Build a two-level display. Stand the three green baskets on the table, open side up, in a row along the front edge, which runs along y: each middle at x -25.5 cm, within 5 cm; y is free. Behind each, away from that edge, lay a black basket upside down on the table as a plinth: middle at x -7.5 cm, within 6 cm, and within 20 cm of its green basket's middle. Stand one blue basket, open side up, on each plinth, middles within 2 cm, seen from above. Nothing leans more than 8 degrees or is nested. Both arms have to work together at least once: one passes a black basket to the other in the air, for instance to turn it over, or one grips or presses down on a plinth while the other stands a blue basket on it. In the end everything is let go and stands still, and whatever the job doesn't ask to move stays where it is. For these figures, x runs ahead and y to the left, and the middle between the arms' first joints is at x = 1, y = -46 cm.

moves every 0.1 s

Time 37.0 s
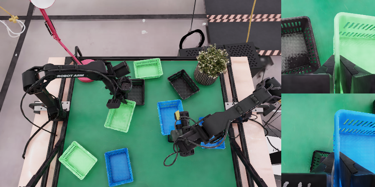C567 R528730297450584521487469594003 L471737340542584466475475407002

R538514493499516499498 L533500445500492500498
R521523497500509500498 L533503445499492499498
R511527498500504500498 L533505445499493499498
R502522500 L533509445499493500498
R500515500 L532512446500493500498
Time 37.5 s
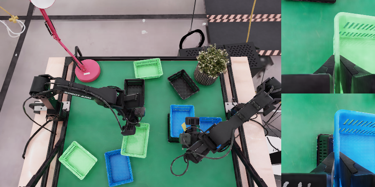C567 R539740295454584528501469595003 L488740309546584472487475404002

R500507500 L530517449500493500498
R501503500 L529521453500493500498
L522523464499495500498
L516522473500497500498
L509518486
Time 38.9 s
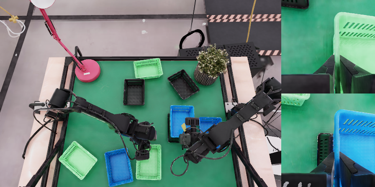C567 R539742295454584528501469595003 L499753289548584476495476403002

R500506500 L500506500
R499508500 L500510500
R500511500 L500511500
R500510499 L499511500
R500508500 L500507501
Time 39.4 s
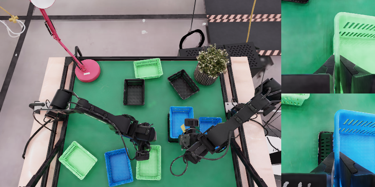C567 R539746295454584528501469595003 L499757289548584476495476403002

R500503499500500500522 L499503501500499500522
R500500499500500500522 L500500501499499500522
R504492497500500500517 L496494502499500500516
R508484495 L491487504
R510477500499503500500 L483475508
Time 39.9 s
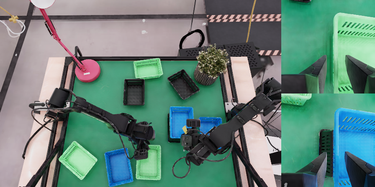C567 R541743294454584529502468595022 L497754290549584476496475403023

R512473506499506499500 L477468511501499499500
R507475523499513498509 L467464515501499498500
R503480537498519496509 L460463518501498497500
R497489554497525495506 L454465521500497496500
R493495562497528494500 L450467523501497495500
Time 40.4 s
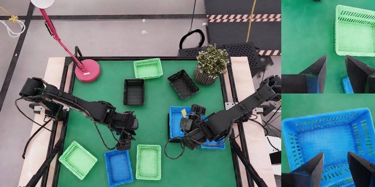C567 R543734307467587537524470592030 L481737297553582478497476403023

R491501566497530494500 L447469523501497495500
R491504566496531495500 L445472524501496495500
R492510565495530495500 L444475525501496494500
R492512564495530496500 L443478526501496494500
R492513556495526497500 L448483523501497495500
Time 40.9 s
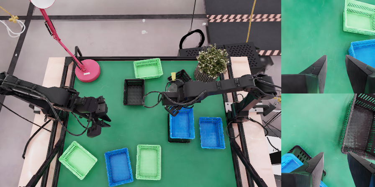C567 R539737342499592540569471567030 L451722311563576483501477403023

R493514549495523497500 L454487520501497496500
R495511534496516498500 L468493515501498497500
R496507522498510499500 L479496510
R497503509500504500500 L490499504
R499500502 L497499501
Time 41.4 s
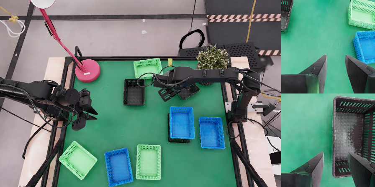C567 R537742355510593535580472552030 L439719317566574486503478402023

R500499500
hold
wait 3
R500504502 L507499499498497498500
R501510504 L514500498495494496500
R503520508500501500500 L529499496489489492540
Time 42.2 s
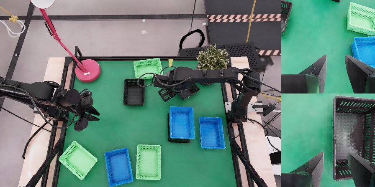C567 R537743355509593535581472552030 L442719316568571485506475403023

R504529511 L541498495485484489540
R504534513 L551499495477479484540
R503534513500501500500 L555500495472477482523
R503527509500501500496 L548501496467478481511
R502519506 L541500497465479480500
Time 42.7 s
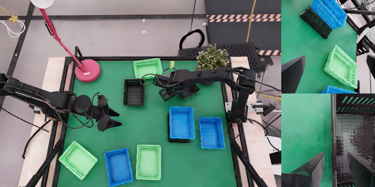C567 R539758361510593535582472551030 L465720312588546489524436428077

R500510503499500499476 L528501501463482479500
R500505501499500499477 L518502503462484479500
R500501501500500500483 L508501505465488482500
R501500500 L502500505469491484500
R500493499500498500500 L499500505479494489500
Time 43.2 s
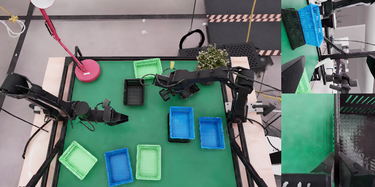C567 R539760362510593535582472551003 L474722311600509497508401489077

R500485498 L498500503486496492500
R495475491498489501500 L499500502494498496500
R491470485497480501498
R487470476497466501498
R483472469497458502498
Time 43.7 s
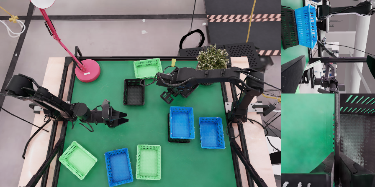C567 R535747355497595532560476577003 L474723311600504500504400498077

R481476465498452503498
R479478464500450504498
R479481464502450505498
R481483464504449506498
R481484464506450508498
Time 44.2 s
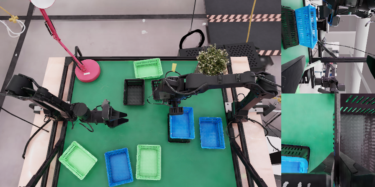C567 R527738340470594518489478597003 L474723311600504500504400498077

R480485464508451509498
R480487464510451510498
R481489464511452512498
R481490465513453514498
R481491465515454515498
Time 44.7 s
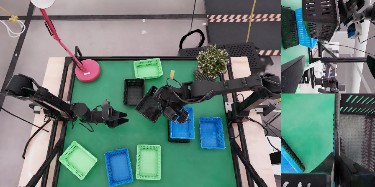C567 R516732324447584495427457553003 L474723311600504500504400498077

R483494468514459515498
R486496472512464514498
R490499481509476510498
R494499487506484507498
R497499494503493503498
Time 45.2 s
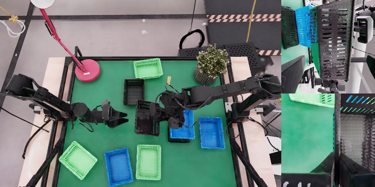C567 R508730313438575477423436500003 L474723311600504500504400498077

hold
hold
hold
hold
L503500500
L506500499
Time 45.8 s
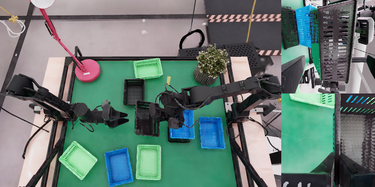C567 R508730313438575477423436498003 L475723311600504500504400498077

L513501500
L518502500
L522501500
L523501499
L518500499
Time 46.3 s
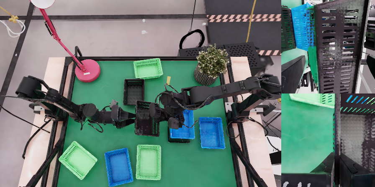C567 R508730313438575477423436499003 L484723311600504500504400498077

L513500500
L507500500500500500471
L503500500499500500471
L501501500500500500482
L501500500500500500486
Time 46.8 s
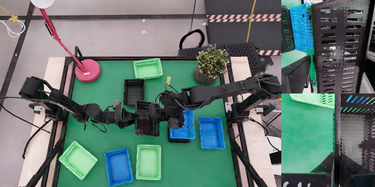C567 R508730313438575477423436499003 L487724311600504500504400498063

L500501500500500500486
L500500500500500500486
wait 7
R501500501500500500522
R501501500500500500522
R505496501499500500516
R509491503
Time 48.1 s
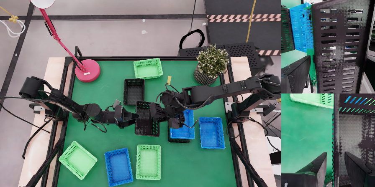C567 R509729313437574477424435499022 L487724311600504500504400498063

R519482506 L500501500505501501490
R526477509501500499500 L500503500509501502490
R538477512503502500510 L501504500520501503490
R547480513505503501510 L502505500528501504490
R555491514506505501506 L502508501537503505490
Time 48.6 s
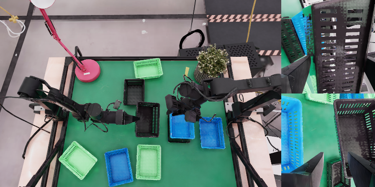C567 R526718318436575482424435499030 L487726312600509499508406467063

R560500514507506501500 L503510502542504507490
R555507513507507501500 L503511501544505507490
R549510511507506502500 L502509499544506507490
R534510508504504501500 L502510501544507507490
R523508505503502501500 L502510501544509507490
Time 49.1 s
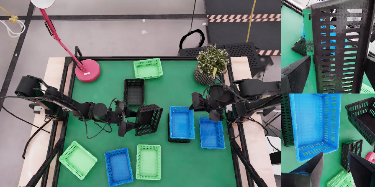C567 R548720323433574495426433498030 L488730314598519498508449414063

R510504502 L502512501543510507490
R504502500 L502511501543511507490
L503509501543513507490
L503511501543514508490
L503511501542515507490
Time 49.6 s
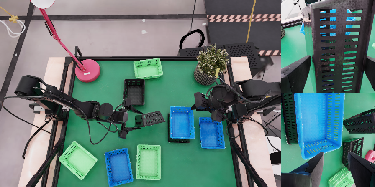C567 R551721324433574497426433497030 L490733316594534495485528405063

L502511501541516507490
L502511501541517507490
L502511500541518507490
L503512500540520507490
L503511501539521507490
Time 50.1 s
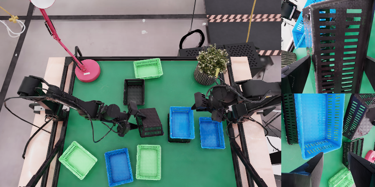C567 R551721324433574497426433498030 L492737315588547493455577455063

L502514501536519507490
L501517501532518507490
L501520501523513505490
L501521501516510503490
L501517501507505501490
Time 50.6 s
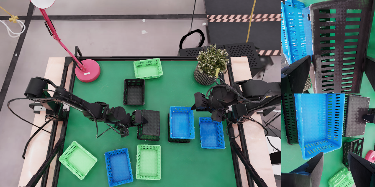C567 R551721324433574497426433498030 L493744315582557494443582503063

L500513499503502501490
L500507499
L500503500
hold
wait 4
R494501504500501498500 L500502500
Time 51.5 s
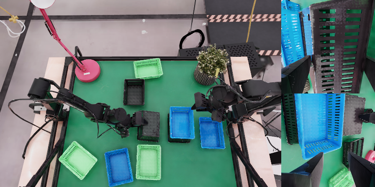C567 R551721324433574497426433498030 L493747314582557494443582504063

R488500508501501497500 L500506500
R474501517502500493500 L501507500
R464504525503500490500 L501509500
R453506532503500489500 L501508500
R449512535503500487500 L500507500499500500490
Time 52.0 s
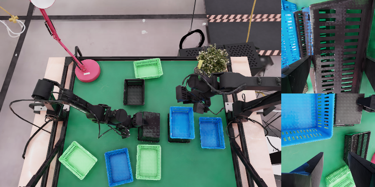C567 R535723335445584500416445497030 L494751314582557494443582504063

R446514537502500487500 L500505500499500500514
R447518536501500486500 L500505500
R448521535500500487500 L497505501500500500512
R449523534500500487500 L494503500
R455523530499500489500 L491495500
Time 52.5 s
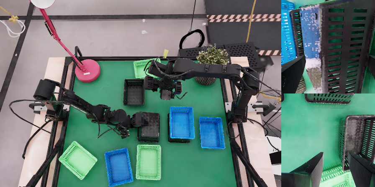C567 R509734353466594500406466497030 L492752315582557494443582503077

R461521527499501491500 L488486500
R473516519499500494500 L485474500
R482511512499500495500 L483464502
R492506506 L477457504499500499500
R497501502 L472454507498500497500
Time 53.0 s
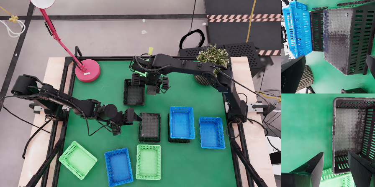C567 R499740360475597499403475498030 L484736316583556493444583503077

L462456511498500495500
L455459514498500493500
L449465516498500492500
L447466517499500491500
L444470518500500490500
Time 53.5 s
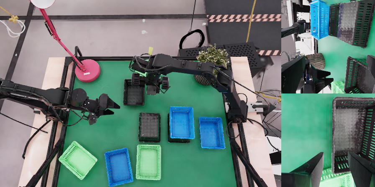C567 R499740360475597499403475498030 L460715324590543492457590499077

L442473519501500489500
L447479517502500490500
L453482515503500491500
L467489511503500493500
L478493506502501495500
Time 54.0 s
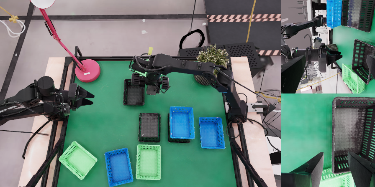C567 R499740360475597499403475498030 L437706332596527493473596502077

L490497502
L497499500
hold
hold
hold
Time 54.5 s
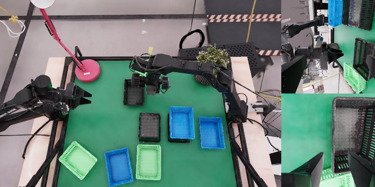C567 R499740360475597499403475498030 L436705332596526493474596503077

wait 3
R499505500 L506500500
R497509501 L512502500
R494520501 L525506500
R492527502 L535509500
R491532501 L539511499
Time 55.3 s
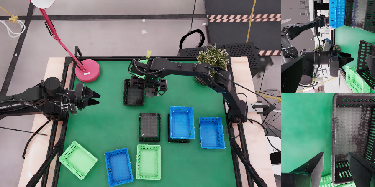C567 R497747360475597499403475498030 L445706332596526493474597503077

R490535502 L539513501
R491528500 L528512500
R494521500 L518508500
R497512500501500501478 L508505499
R498506501501500501478 L503502500
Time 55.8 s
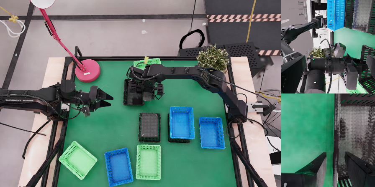C567 R494760361475597499403475497023 L457712331596527492473596503077

R499503500500500500478
R499501499500500500490
R501496501
R501491500
R499480495501500504500
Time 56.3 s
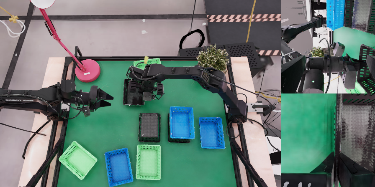C567 R494758360474597500403474497003 L457712332596528493472596503077

R497472490501500507498
R495464478502500514498
R494460469502500521498
R491461458501500528498
R490464453500500532498
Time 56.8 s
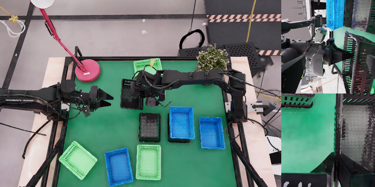C567 R490741346444583503417444496003 L457712332596528493472596503077

R492473456499500530498
R493478461498500526498
R495485475498500518498
R496490483498499512498
R498496494499500506498
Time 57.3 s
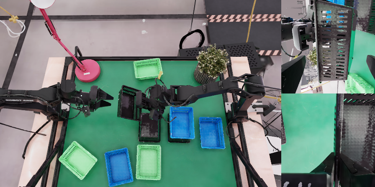C567 R486733332419559501441419497003 L457712332596528493472596503077

R500499498
hold
hold
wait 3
L503501499
L506502499
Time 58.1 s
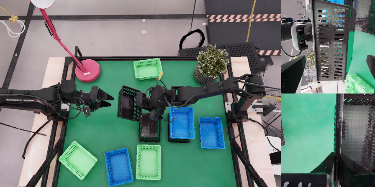C567 R486733331419558501442419497003 L458713331596528492472596503077

L512503498
L517504499
L521504499
L522504499
L517503499
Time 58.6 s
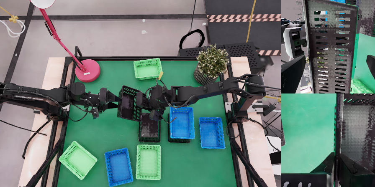C567 R486733331419558501442419497003 L467715330596528492472596503077

L512502500
L506500500500499499472
L503500500500499499472
L501499501500500499482
L500499501500500500487
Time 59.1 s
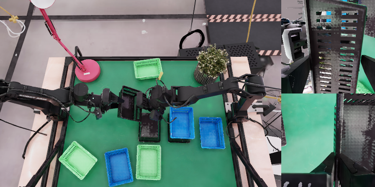C567 R487733331419558501442419497003 L469716330596528493473596503063

R499498500 L500500501500500500487
R499498500 L501499500500500500487
hold
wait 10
R499500499500500500522
R499500500500500500522
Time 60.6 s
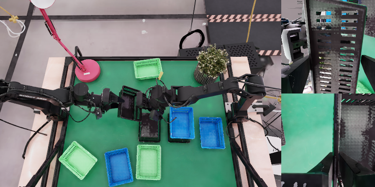C567 R486732331418558501442418497014 L469716330596528493472596503063

R505497499500500500517
R511496500
R520491501499501498500 L499500500496498500490
R526486503 L498501499491497501490
R529487513494508495509 L497503498481494502490
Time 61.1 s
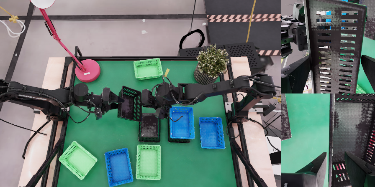C567 R494726332419559502441419500024 L469716330596529493471595493063

R527490524490514492509 L496506496474493503490
R521499537484523488506 L494507494465489504490
R516507547481530486500 L493510494460487506490
R512514554478535485500 L493511493458486506490
R511520556478537485500 L493511493458485505490
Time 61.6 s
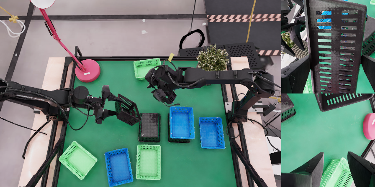C567 R504728353438576517440439552030 L466722328594534494471568433063

R510525557479539485500 L493510492459484505490
R510527556480540486500 L493512493459484506490
R509526548483535488500 L493512493459483506490
R507524541486530491500 L493512493459482506490
R505519527491521493500 L493512492460481505490
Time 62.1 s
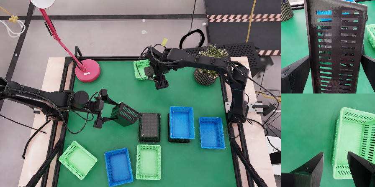C567 R509739376467592522476469592030 L461729325591542496495503400063

R504514518495514495500 L492512493460480506490
R502507507497506498500 L492512493461480505490
R502504502 L492514493461479506490
R501502500 L493514492461478505490
R501502499 L493513493461477505490
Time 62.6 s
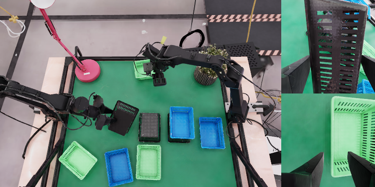C567 R509741379471593522484472595030 L457736320586550499533442425063

R501502499 L492516493462477506490
L493516493462477506490
R501502499 L494518493466478504490
R501502500 L494521494470480504490
R501503499 L495522496479486503490
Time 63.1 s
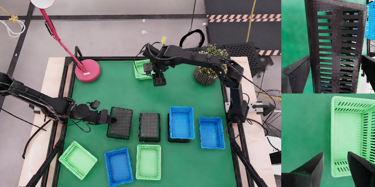C567 R509741379471593522484472595030 L453745315581558500558420485063

L497522497486490502490
R501502499 L499517498494495501490
R500500499 L499513499
L500506501
L499503500
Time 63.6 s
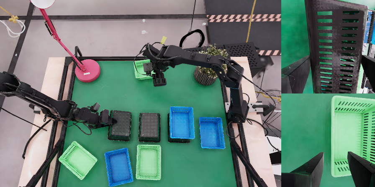C567 R509741379471593522484473595030 L453751314580560501560420496063

R500502499
hold
hold
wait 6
L501502500
L500504498
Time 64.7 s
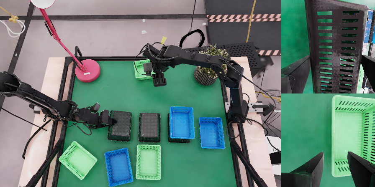C567 R510741379472593522484473595030 L452751314580560500560420496063

L499508497
L500509497
L500509498
L500507498
L500505499500500500508
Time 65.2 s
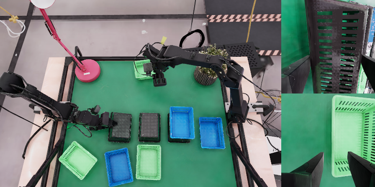C567 R510741379472593522484473595030 L453755312581559501559420496063

L500503500
L497504501500500500514
L496504501500500500512
L493498500500500501511
L491491499
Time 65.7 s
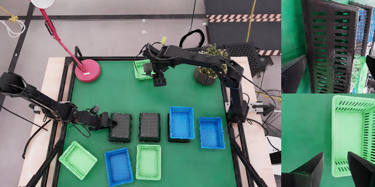C567 R510741379472593522484473595030 L451755312581559500559420496076

L487480500
L486470500
L488463492498500504487
L490462483497500507487
L494467467494499513460
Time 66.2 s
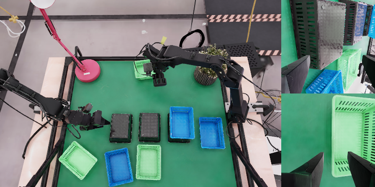C567 R510741379472593522484473595030 L445741309577564499564423497066

L496478456493499519466
L499488443493497523478
L500496437494495525500
L499503434497493526500
L499506436500491525500
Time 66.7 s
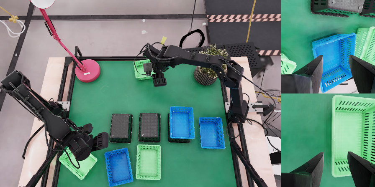C567 R510741379472593522484473595030 L445734278543590499590457510032

L500508444503492521500
L500509452504492517500
L500508467503494512500
L500506477502496508500
L500503490501498504500
